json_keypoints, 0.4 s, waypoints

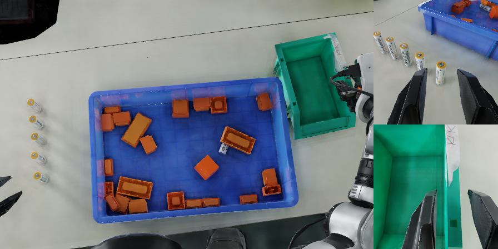R 359 -372 73, 69 11 -71, 14 -99 -2, 30. L 213 256 86, 55 -77 -33, -81 -58 0, 29. Camera 75 -42 932, 26 -2 -97, -9 -100 0
{"right": {"points": [275.6, -385.6, 158.0, 355.5, -347.9, 73.1, 362.3, -397.0, 72.2]}, "left": {"points": [147.0, 347.9, 125.8, 192.7, 241.3, 86.5, 232.6, 269.7, 86.3]}}

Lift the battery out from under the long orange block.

{"right": {"points": [276.3, -384.9, 171.9, 355.7, -346.2, 86.6, 363.1, -398.1, 86.0]}, "left": {"points": [146.9, 347.8, 125.7, 192.2, 240.9, 86.5, 232.7, 269.8, 86.3]}}
